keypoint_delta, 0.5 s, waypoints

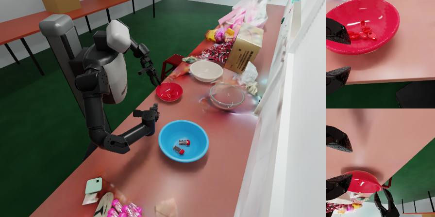R -52 928 931, 10 56 82, 7 -83 55, 50. L -48 960 1282, 41 86 -29, -71 50 50, 50. Camera 1030, 0 70 71, 100 0 0

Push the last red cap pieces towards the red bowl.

R500500500500504497500496503 L471438520498502502504496498
